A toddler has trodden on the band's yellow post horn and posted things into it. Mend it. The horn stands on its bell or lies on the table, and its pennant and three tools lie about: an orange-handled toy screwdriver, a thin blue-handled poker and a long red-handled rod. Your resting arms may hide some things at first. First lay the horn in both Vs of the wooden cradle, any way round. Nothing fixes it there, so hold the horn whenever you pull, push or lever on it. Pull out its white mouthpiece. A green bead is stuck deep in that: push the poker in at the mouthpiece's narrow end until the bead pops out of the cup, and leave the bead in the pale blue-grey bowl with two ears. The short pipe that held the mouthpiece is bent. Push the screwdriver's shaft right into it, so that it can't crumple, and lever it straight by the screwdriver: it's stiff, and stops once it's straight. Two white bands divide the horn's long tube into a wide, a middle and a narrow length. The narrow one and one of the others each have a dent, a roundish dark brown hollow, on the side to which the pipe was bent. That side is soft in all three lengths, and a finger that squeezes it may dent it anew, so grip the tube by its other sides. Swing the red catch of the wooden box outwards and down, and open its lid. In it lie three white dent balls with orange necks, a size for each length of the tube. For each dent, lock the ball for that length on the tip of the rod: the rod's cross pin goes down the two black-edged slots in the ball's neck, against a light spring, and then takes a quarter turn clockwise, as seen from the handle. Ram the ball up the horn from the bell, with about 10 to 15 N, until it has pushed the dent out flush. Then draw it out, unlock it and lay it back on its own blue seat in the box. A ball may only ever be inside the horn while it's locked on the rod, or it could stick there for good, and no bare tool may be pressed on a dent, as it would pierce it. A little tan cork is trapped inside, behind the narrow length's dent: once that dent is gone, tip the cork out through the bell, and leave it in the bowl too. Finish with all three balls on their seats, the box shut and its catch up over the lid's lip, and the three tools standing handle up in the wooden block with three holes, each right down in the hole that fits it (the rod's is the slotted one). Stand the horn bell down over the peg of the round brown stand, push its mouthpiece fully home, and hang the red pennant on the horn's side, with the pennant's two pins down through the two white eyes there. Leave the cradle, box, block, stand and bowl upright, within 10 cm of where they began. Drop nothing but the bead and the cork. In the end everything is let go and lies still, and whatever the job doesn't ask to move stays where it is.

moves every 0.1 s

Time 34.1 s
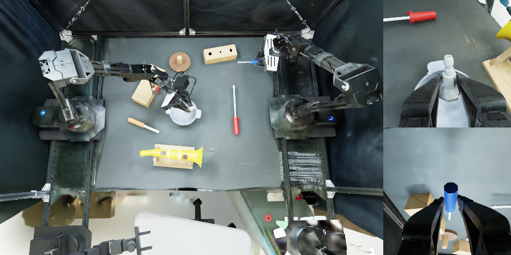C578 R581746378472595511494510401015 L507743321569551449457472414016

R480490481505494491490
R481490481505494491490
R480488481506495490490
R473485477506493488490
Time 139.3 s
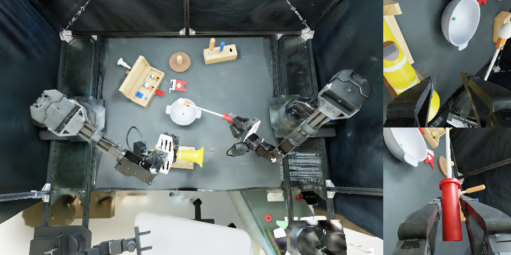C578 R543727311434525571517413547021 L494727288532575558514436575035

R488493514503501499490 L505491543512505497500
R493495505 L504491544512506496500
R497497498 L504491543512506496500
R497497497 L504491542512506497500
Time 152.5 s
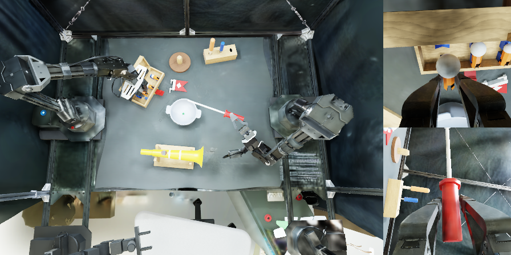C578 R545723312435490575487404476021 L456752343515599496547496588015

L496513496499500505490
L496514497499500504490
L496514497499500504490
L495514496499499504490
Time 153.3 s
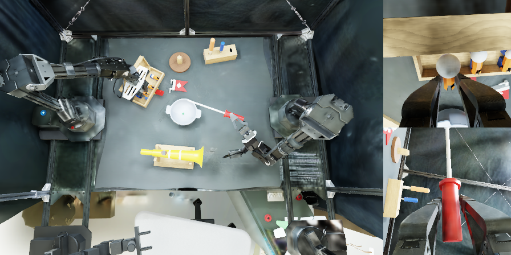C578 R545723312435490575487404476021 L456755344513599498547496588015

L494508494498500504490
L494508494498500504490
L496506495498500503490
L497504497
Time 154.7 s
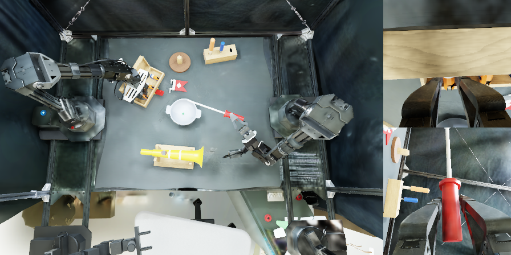C578 R545723312435490575487404476021 L454760343509599495546500589015

L500505500
L500502500
hold
hold
L501500500501500499514
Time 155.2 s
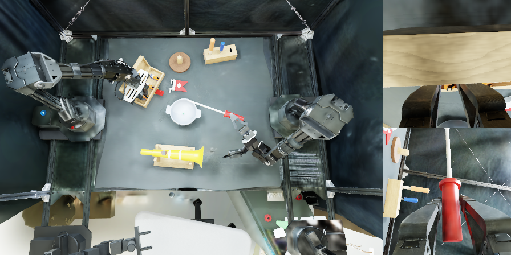C578 R545723312435490575487404476021 L454761343509599495546500589015

L500501500501500500514
L500501499500500500512
hold
hold
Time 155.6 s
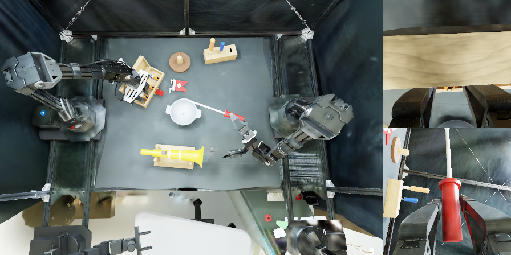C578 R545723312435490575487404476021 L454761342510599496547499589028

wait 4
L501485501
L502471501
L511468514501500501507
L521472526502500501507
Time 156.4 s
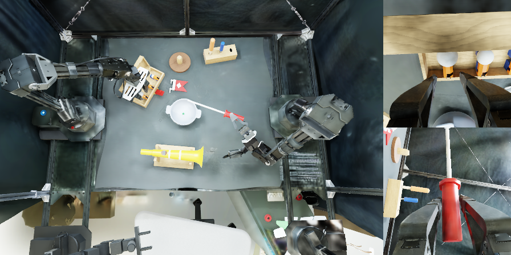C578 R545723312435490575487404476021 L456754344507600495547501588032

L520481528
L519489533502499502500
L517494534502499502500
L516496532502500502500
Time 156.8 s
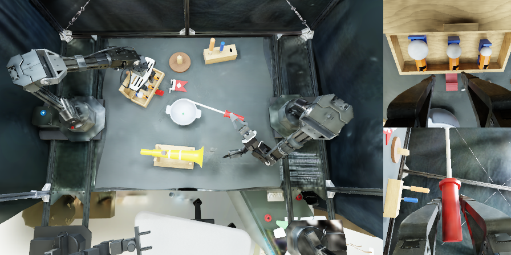C578 R545723312435490575487404476021 L461751353504600496546501589034

L514496528502500502500
L511495522
L509495518502500500500
L508495517
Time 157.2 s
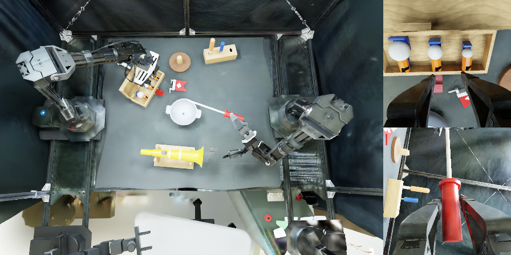C578 R545723312435490575487404476021 L464751359502600497546502589034

L508495516502499500500
L507495515
L507495514
L507495514502500499500
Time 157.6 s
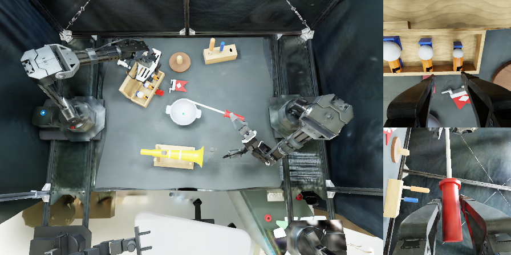C578 R545723312435490575487404476021 L466751362500600498546502589034

L506495514503499500500
L506495512
L504495509
L503494506
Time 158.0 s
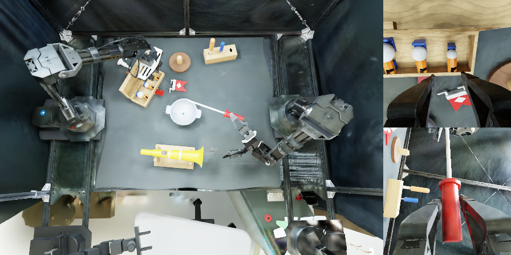C578 R545723312435490575487404476021 L467752364499600499546501589034

L503495506
L503494506
L503494506
L502495504
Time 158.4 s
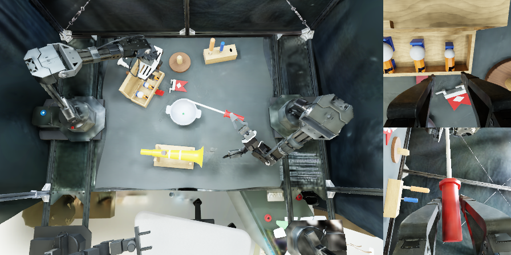C578 R545723312435490575487404476021 L467751365500600500546500589034

L502496503
L501497501
L501498501
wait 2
R508500495 L500508501
R517500489 L499517501
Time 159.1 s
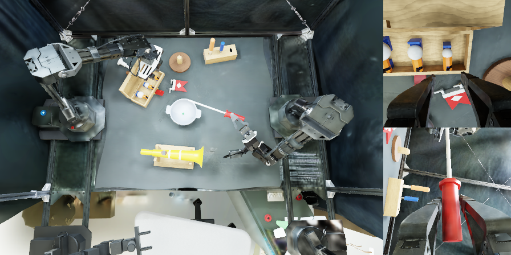C578 R546723311435490575487404476021 L468751366501600501545499589034

R513500475504502499490 L498520500
R504501465506504499490 L495522499499501501500
R498502469506504499490 L495518498
R496502467505504499490 L495516498
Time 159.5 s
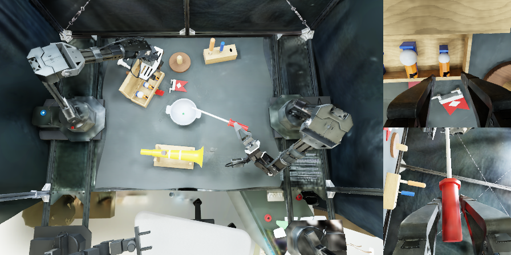C578 R548723302438486577484406470021 L468755367502600502545498589034

R495503462506505498490 L496515497
R495503461506504499490 L496514497
R495503460506504499490 L496514496
R494502459506505499490 L496514497
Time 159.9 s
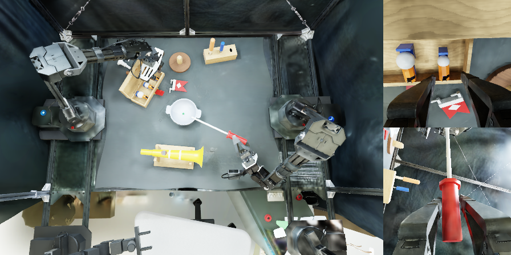C578 R547724289442481579479409463021 L469758367502600502545498589034

R494502461506504499490 L496513497
R495502465505504499490 L496511497
R495501466504504499490 L495510496
R497501477502502500490 L495508496
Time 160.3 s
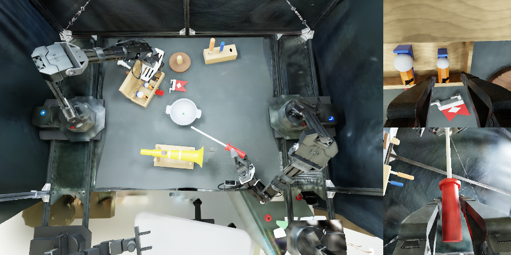C578 R545725278446477581475413458021 L469759367502600502545498589034

R499500487 L495507496
R499500494 L495507496
R499499496 L495507496
R499499496 L497506497499501501466
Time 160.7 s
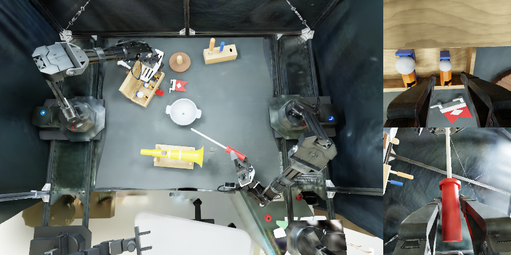C578 R545725276446477581475413458021 L468760366501600501545499589028

R499499496 L498503498500500500466
R499499497 L499502499500500500480
L499501499500500500487
L499501499500500500487
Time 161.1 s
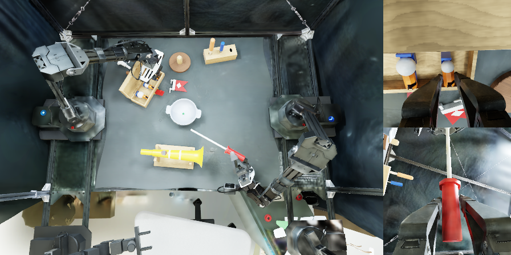C578 R545725276446477581476412458021 L468760366501600501546499589015

L499501499500500500487
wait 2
L499499499
L499496499
L499484499
L500473499
L508470494498501494490
L517471488496503488490
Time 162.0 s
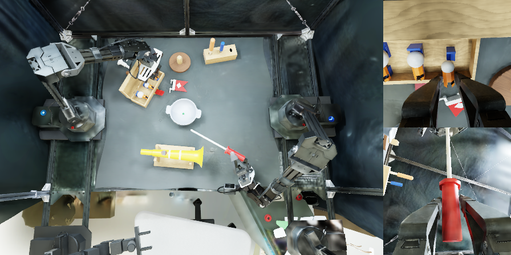C578 R545725275446477581476412458021 L468755364503600498547501588015

L524478482495504482490
L525484479494504478490
L526487477495503476490
L526486477496501476490
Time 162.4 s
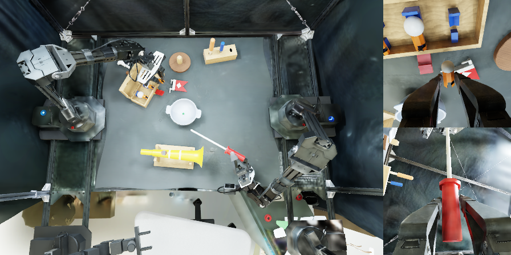C578 R545725275446477581476412458021 L476750356527596490552494585015

L527484477498500476490
L527483476499499476490
L528482474501498476490
L527483473503497476490
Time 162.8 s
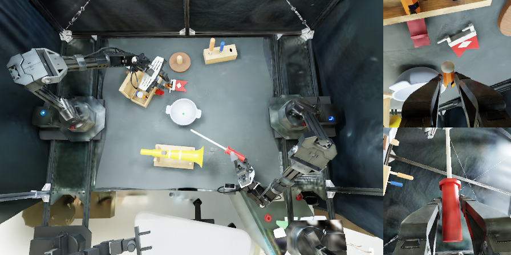C578 R545725275446477581476412458021 L484746348552585490549480585015

L525486474509496479490
L523491475512494481490
L520494478516493486490
L516497482518491490490
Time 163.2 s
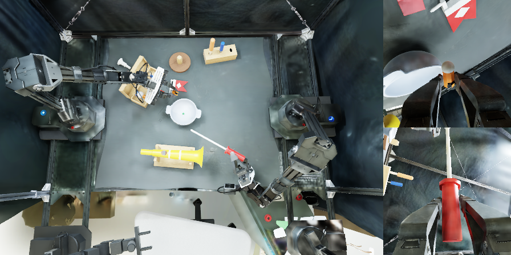C578 R545725275446477581476412458021 L492744340569572506539457582015

L514496485519490493490
L514495485521492495490
L515493482523493497490
L514493479522492501490
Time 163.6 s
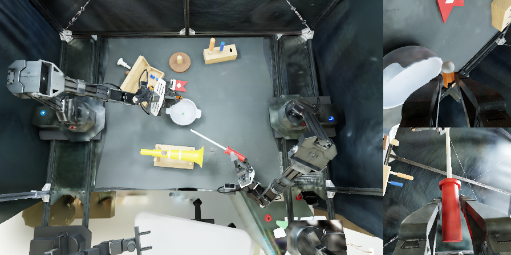C578 R545725275446477581476412458021 L496742334570565530528436571015

L515490471516490505490
L515488465510489508490
L512490466505490509490
L509488464500492511490
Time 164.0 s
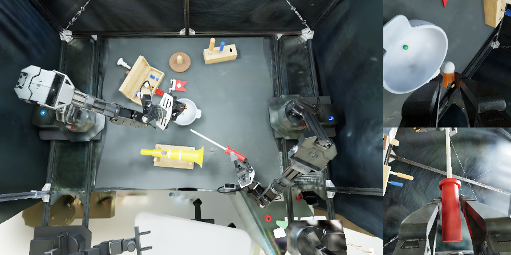C578 R545725275446477581476412458021 L500739323560566545529430565015

L508485463497493513490
L509483463496494512490
L506481464495495512490
L503481468496496512490
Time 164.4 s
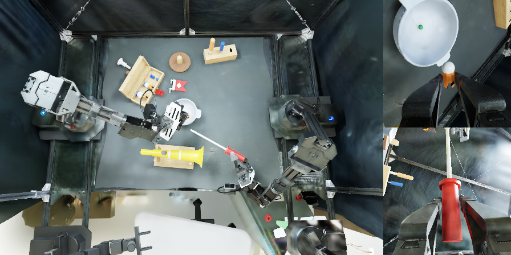C578 R545725275446477581476412458021 L502734312545577546535437570015

L501481474497497510490
L501483477497498508490
L502487484498499505490
L501489487498500504490
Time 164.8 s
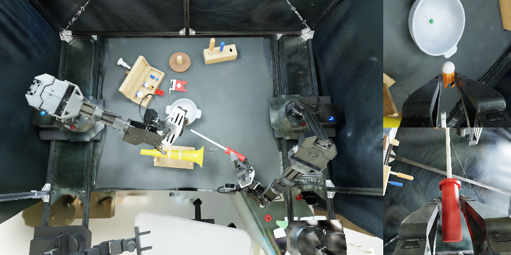C578 R545725275446477581476412458021 L502730306535582545539443573015

L501490488498501503490
L501489488498501503490
L501490488499501503490
L501490488499500503490
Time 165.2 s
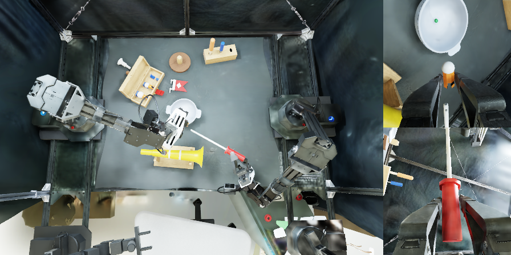C578 R545725275446477581476412458021 L501729304530585544542447574015

L501490489499501502490
L501490490499501502490
L502492491
L502494494
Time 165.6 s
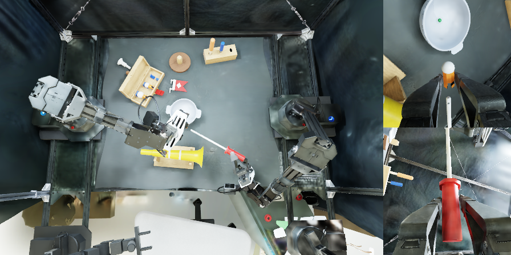C578 R545725275446477581476412458021 L500727302528586543543449574015

L502495495
L502495496
L503494496
L503494496
L502496496
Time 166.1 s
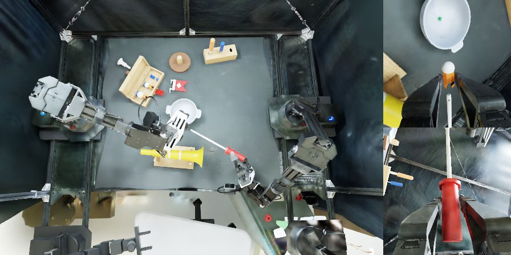C578 R545725275446477581476412458021 L501727301528586543544449574015

L501497498
L501498500
hold
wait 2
R497499501496500502490
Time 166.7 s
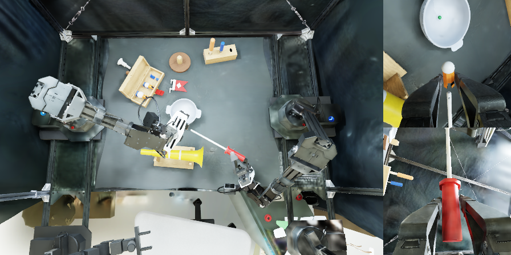C578 R545725275446477581476412459021 L501726300529586543544449574015

R495499503492501503490
R496498503493501503490
R496497504492501503490
R495497504491501503490
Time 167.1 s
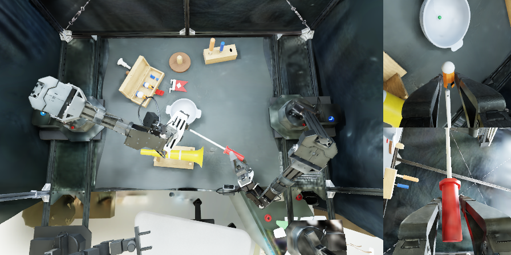C578 R544725276446482582478409465021 L501726300529586543544449574015

R496497504493501503490
R497497503496501502490
R498498502
R498497502
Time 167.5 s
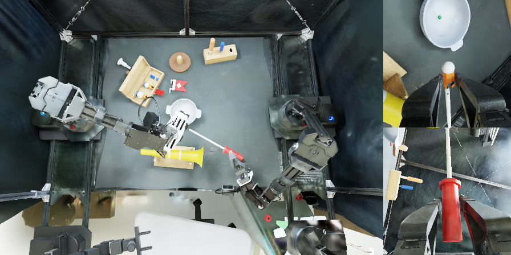C578 R543725276447484583479407469021 L501726300529586543544449574015

R499498502
R499497501
R499498502
hold
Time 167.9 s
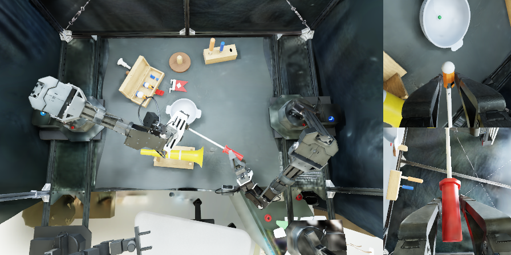C578 R543724276447484584480407470021 L501726300529586543544449574015

hold
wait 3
R499500500502500498490
R498500501504500497490
R497500501507500496490
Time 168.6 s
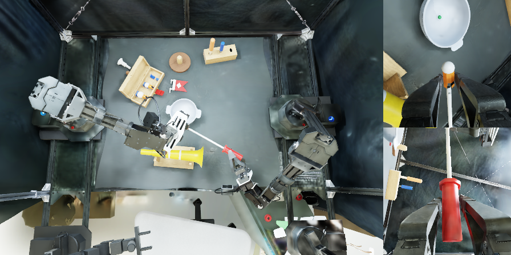C578 R542724277447484583479407469021 L501726300529586543544449574015

R497501502508500495490
R497502503507500496490
R498504504506500497490
R498504503504500497490
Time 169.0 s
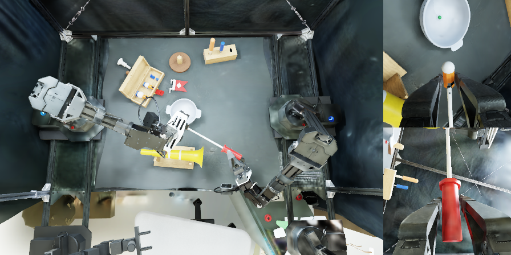C578 R541723277447482583476409465021 L501726300529586543544449574015

R499504502504500498490
R499505502504500498490
R499505502503500498490
R499505503503500498490
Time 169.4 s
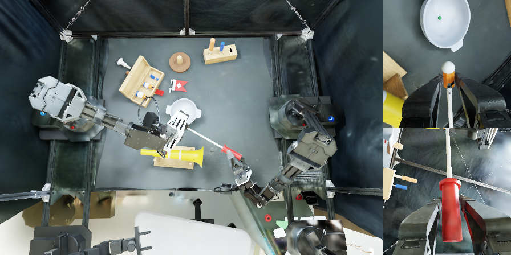C578 R541723277447481582476410464021 L501726300528586543544449574015

R499504502503500498490
R499504502
R500502502
R500502502
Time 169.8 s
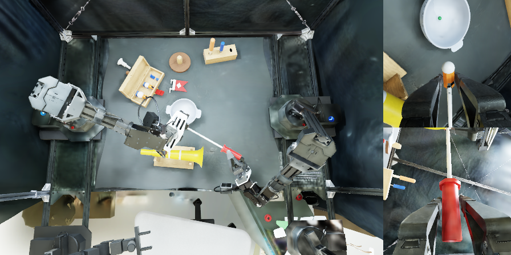C578 R541724277446480582476411462021 L501726301528586543544449574015

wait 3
R503501500
R505503499
R505501497
R504500496
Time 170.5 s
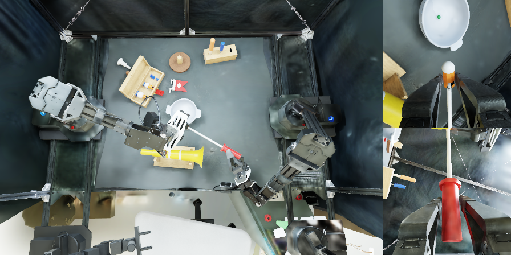C578 R541725278447480582474411462021 L501726301529586543544449574015

R504500497
R504500497
R504500497
R504499497
R504499497
R503499498
R501498498
R500498497
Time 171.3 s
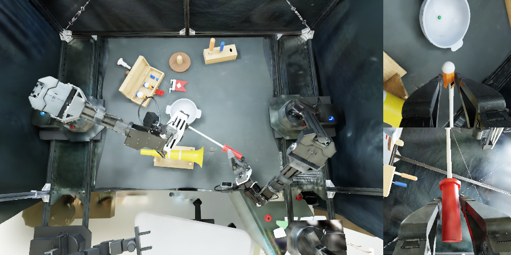C578 R542725278447481583473411462021 L501726300529586543544449574015

R499498498
R499499498
hold
hold
